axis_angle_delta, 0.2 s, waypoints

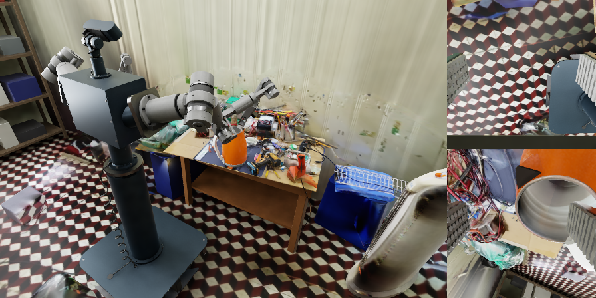R 572 -224 260, 21 48 -85, -92 -21 -34, 73. L 383 424 245, 2 0 -100, -3 -100 0, 81. Camera -555 -860 910, 70 47 -54, 56 -83 0

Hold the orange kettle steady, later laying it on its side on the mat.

right position: 0.1 1.1 -1.0; rotation: 0.29 0.04 0.96 0.6; gripper: 3.0
left position: 0.0 0.0 0.0
